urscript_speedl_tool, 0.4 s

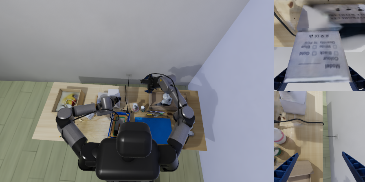R 93 1042 584, -49 82 31, 3 -34 94, 100. L -197 1119 501, 2 82 57, -100 0 3, 100. Camera 1299, 1 89 45, 100 -2 0

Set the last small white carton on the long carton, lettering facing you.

speedl(in_tool([0.000, 0.000, 0.000, 0.00, 0.00, 0.00]), a=5) # right
rq_move(0) # right
speedl(in_tool([0.002, 0.000, -0.052, 0.00, 0.00, 0.00]), a=5) # left
rq_move(0) # left
